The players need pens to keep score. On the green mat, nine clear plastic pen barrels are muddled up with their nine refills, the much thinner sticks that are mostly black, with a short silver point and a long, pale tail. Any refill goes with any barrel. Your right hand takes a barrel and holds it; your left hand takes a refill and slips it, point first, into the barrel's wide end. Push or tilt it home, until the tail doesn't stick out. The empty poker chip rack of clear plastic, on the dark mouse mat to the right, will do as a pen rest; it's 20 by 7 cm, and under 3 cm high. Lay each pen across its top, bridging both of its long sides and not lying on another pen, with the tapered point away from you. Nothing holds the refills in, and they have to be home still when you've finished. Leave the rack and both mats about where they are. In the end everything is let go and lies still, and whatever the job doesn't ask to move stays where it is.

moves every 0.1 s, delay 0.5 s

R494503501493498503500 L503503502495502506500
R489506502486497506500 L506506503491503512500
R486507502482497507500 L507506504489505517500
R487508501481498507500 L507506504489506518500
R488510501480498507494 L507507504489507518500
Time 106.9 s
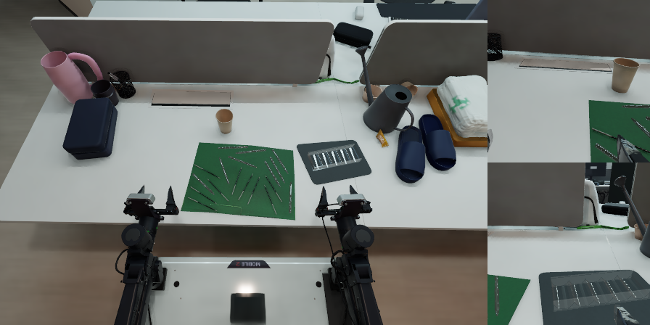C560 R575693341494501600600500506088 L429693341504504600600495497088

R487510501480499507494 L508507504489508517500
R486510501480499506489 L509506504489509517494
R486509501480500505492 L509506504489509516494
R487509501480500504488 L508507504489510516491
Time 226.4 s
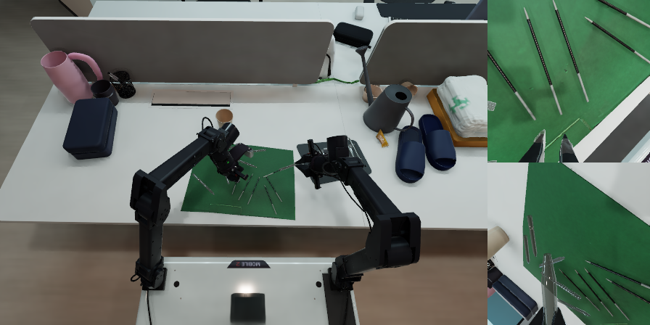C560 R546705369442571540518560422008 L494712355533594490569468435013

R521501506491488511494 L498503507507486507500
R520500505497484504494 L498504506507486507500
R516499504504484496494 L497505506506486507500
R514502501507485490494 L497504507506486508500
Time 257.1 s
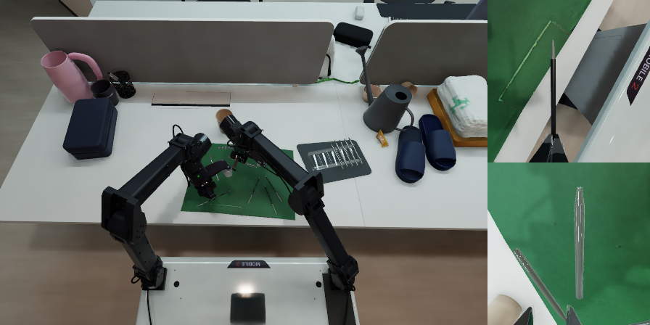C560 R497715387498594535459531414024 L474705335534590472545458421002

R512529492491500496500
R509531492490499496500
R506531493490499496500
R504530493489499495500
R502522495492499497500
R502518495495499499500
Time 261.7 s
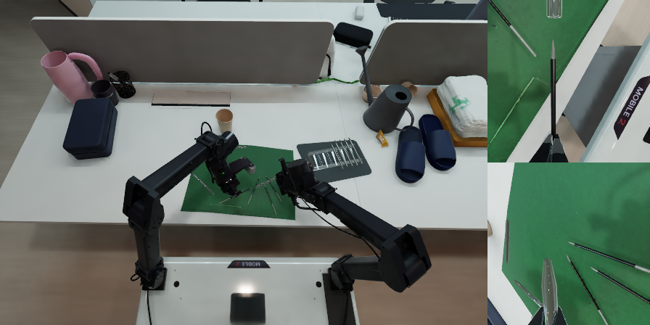C560 R528710357463574557531567433008 L492706338533590471545458421002

R498497501
R499498501
R499498501
hold
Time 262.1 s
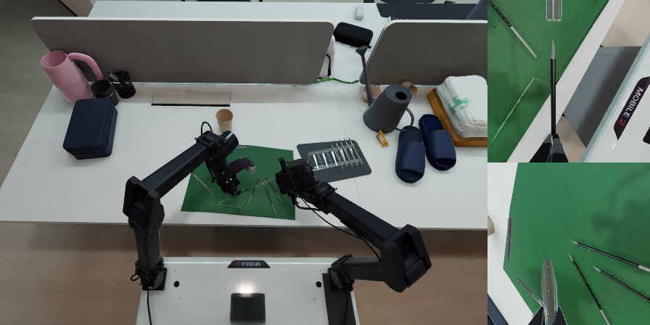C560 R527710358462573558531568434008 L492706338534590471545458421002

hold
hold
hold
L502500501
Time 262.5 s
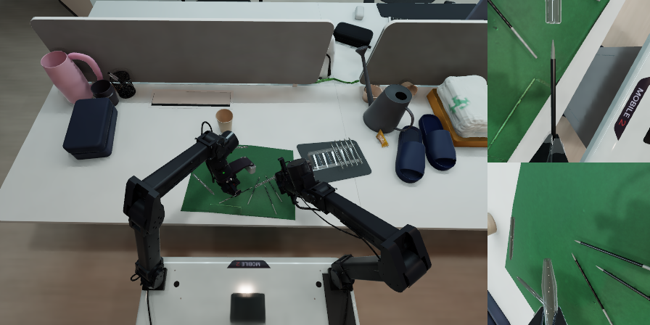C560 R527709358462572558531569435008 L492706338534590471545458421002

L504501502
L505501502
L505501502
L505500502
L505500502
L504500501
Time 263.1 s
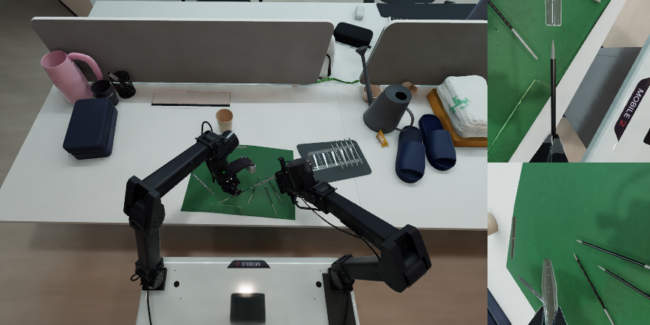C560 R527709358462572558531569435008 L493706339534590472545458421002

L503501500
L502500500
L502500500
L504500501
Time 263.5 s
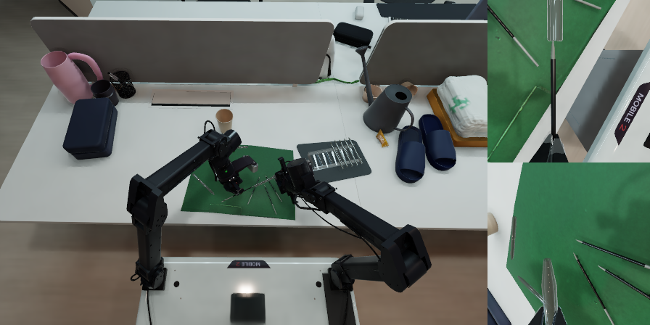C560 R527709358462572558531569435008 L495707340534590472545458421002

L505500502
L504500501
hold
hold
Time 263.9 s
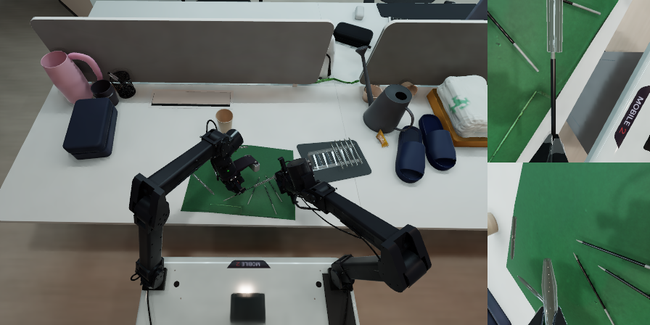C560 R527709358462572558531569435008 L496707341534590472545458421002

hold
L506501502
L513501506
L518501509
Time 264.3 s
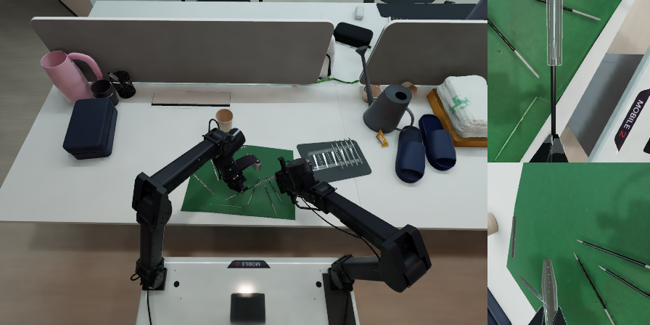C560 R527709358462572558531569435008 L497707342534590472545458421002

L519501509
L515501507
L510501505
L504500502499500501514
L501500501499500501512
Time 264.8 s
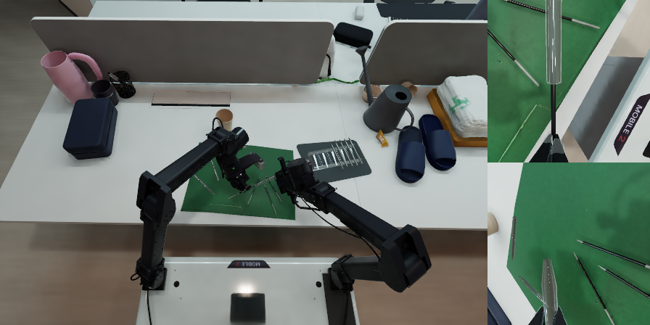C560 R527709358462572558531569435008 L501707343534590472545458421002

L497493501500500501508
L493486503
L481485500501498501500
L470488496502497501500
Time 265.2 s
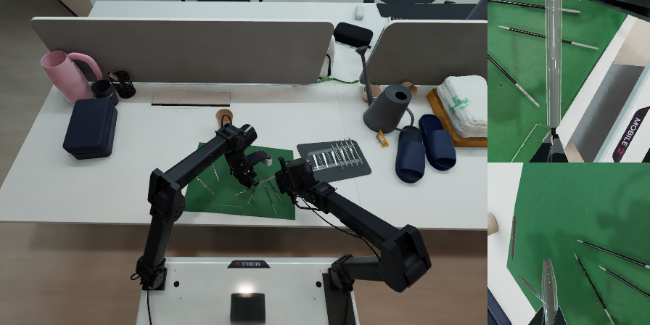C560 R527709358462572558531569435008 L506708346534590472545458421004

R510497505495499507493 L464489495504494502500
R519493511490497513493 L465489496507492502500
R525493514487496516493 L477502500508491503500
R523496512485494517493 L488514504508490503500
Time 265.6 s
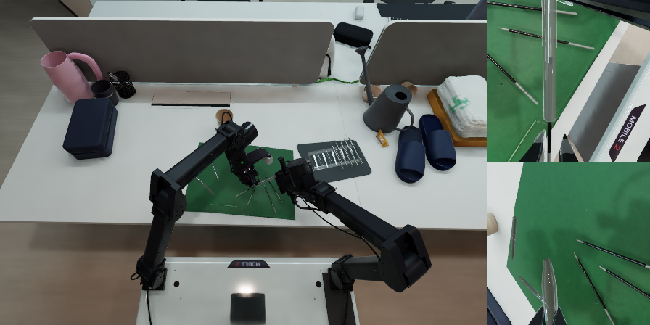C560 R527709358462572558531569435008 L506705346533590471545458421013

R523500510484493517493 L506522509508490503500
R523500510485493517493 L518523511508489503500
R522499510485493517493 L524520511508489503500
R522498510485493517493 L522521510507489504500
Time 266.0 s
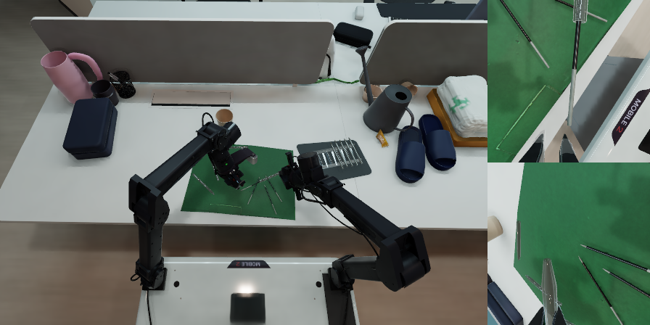C560 R532707362454571553524568430008 L493701344533592477553462424013

R522498510485492518493 L518519510506488505500
R522499509485492518493 L516516509506488505500
R522500508485492518493 L512512508506488505505
R523500508485492518493 L509509507507488505505
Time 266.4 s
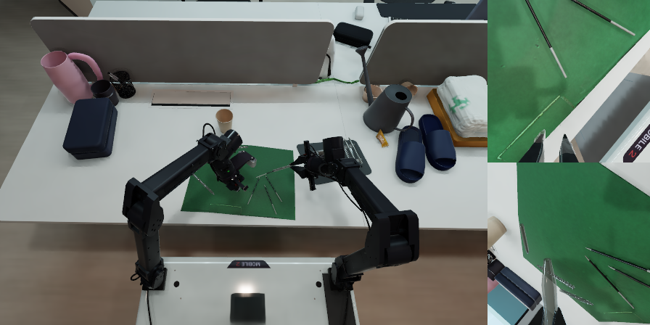C560 R542706368437568537515558420008 L495709345531594488563471428013

R521500507491488510493 L506507506506488505500
R519500505498484502493 L505507505506489505500
R514500502505483494493 L504506505506489505500
R514503500507485489493 L504505505506489505500
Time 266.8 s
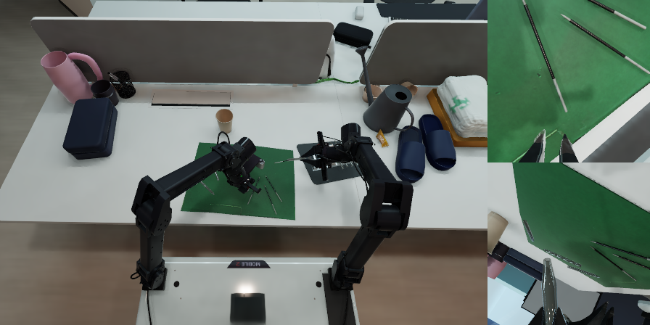C560 R551705375422559521511546412008 L502715347526597498573479435014

R514505501508487486493 L503505505505489505500
R514506503508487486493 L504505505505489505500
R514508503507487486493 L503505506505489506500
R514509503507488486493 L502505504505489506500
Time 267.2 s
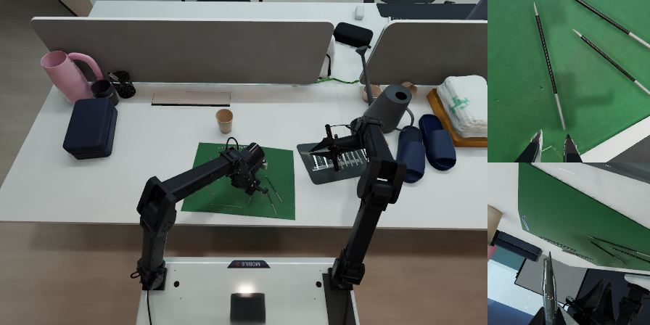C560 R560706381416554505521541411008 L505718348519598507582488444018

R515509503507488485493 L499503503504492504500
R515508505508488485493 L498500503503496502500
R515509505508488485493 L498499504502498501500
R515510505508488485493 L498499504
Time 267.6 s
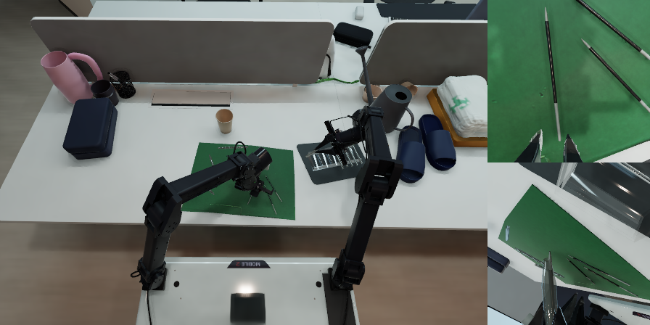C560 R565707384426568500544547423008 L507720349512598513589495454018

R516510506508488484493 L498499504
R516510507509488484493 L498500503
R516510507509487485493 L498500502
R516509507509487485493 L499500502
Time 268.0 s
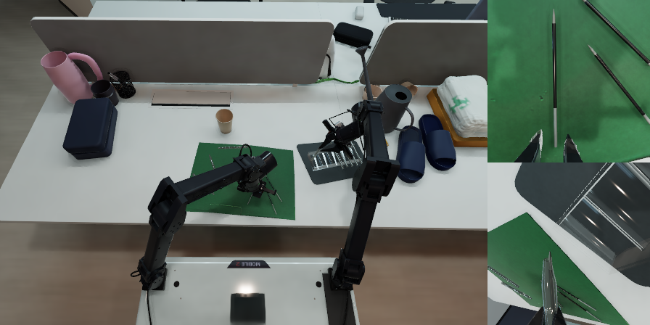C560 R571710387441581499563546437008 L508722349507598516592500461018

R515507507507485487493
R515507507504484488493
R513510505501482489493
R512514501497481489493
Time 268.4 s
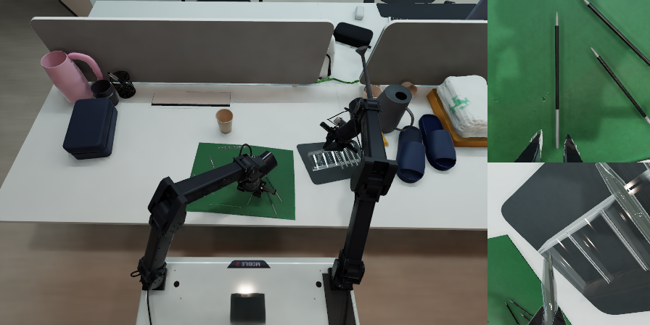C560 R576714389458591501580538454008 L507721349506598517592501461018

R508512498496480489493
R506510497497480489493
R505508496497480489493
R505507497498480489493
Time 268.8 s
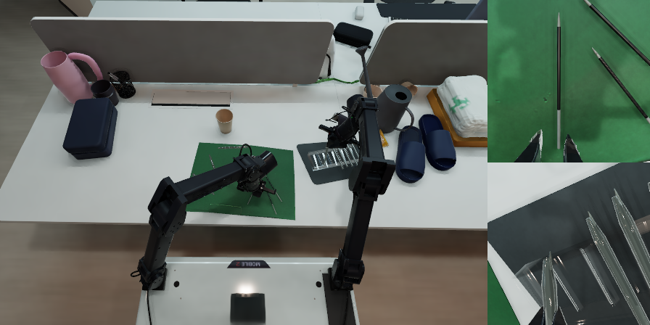C560 R581716394472596505592528474008 L507721350506598518592501461018

R504507496498482490493
R504507497499484491493
R504506499499490494493
R504503500499494496493
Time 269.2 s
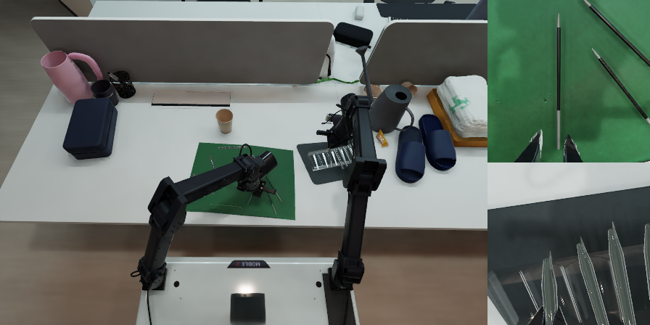C560 R584720395486599499599514498008 L507721350506598518592501461018

R503504499
R502508497
R501508496
R501505497
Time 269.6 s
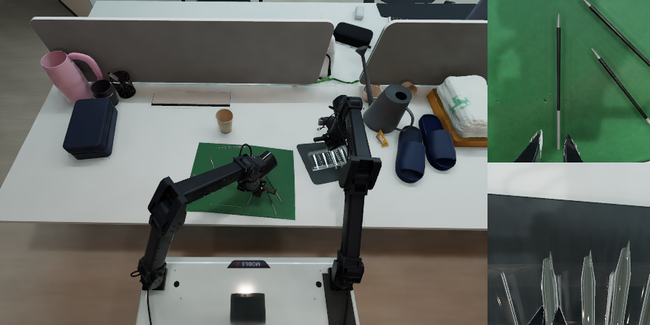C560 R585724395497600496598503519008 L507721350506598518592501461018

R501502497
R501501497
R501501497
R501501497
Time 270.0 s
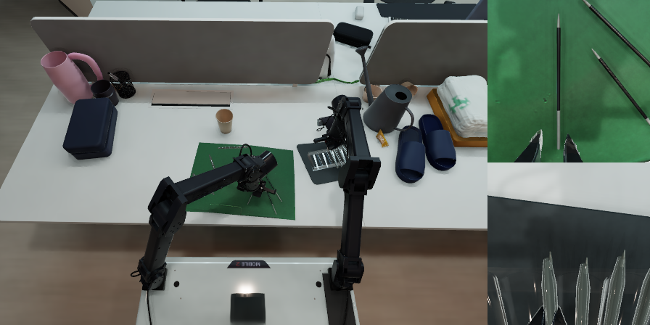C560 R586724395500600496597501523008 L507721350506598518592501461018

R501500497
R501500498
R501500498
R501500498
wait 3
R499501500 L503510505
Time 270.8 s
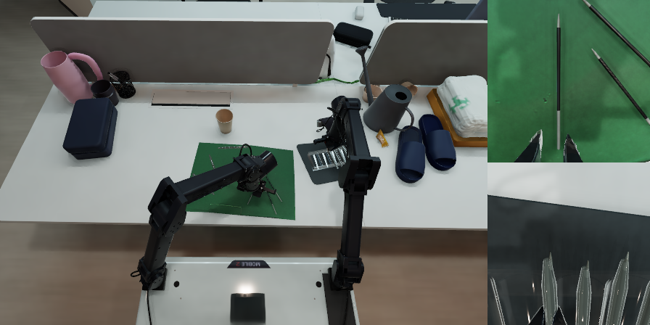C560 R586725395500600495597501523008 L507721350506598518592501461018

R499502500 L506520511
R500502500500500501514 L506523511
R500501500500500501505 L505519509
R500495497 L505513505
R500488494 L503513502
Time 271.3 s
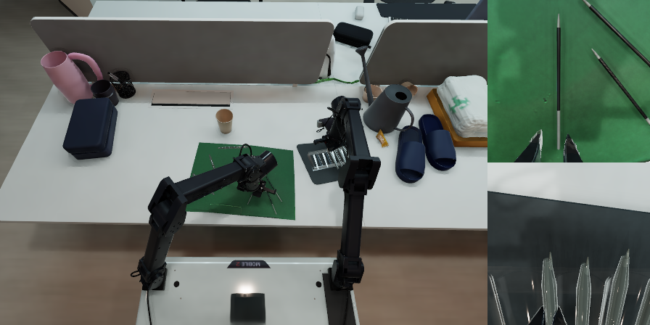C560 R586725395500600495597501523008 L508722350506598518592501461018

R501479489 L502510500
R502471487 L501508500
R489473493502498500500 L501505500
R475478499503495500500 L501504500
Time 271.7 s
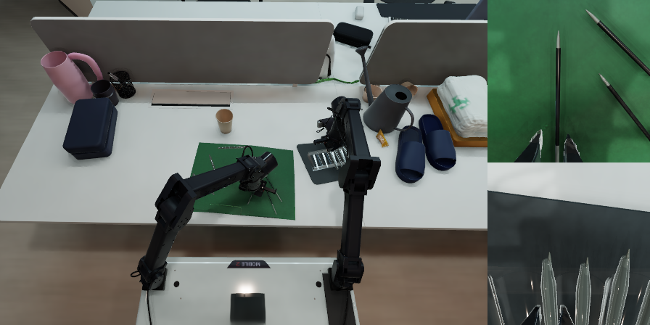C560 R586725394500600495597501523014 L509730354506598518593502462018

R464485503505491499500 L501504500500501500492
R462487505506489499500 L501504500500501500492
R465489507508489499500 L500503500500500500486
R467492507507489499500 L499503499500500501491
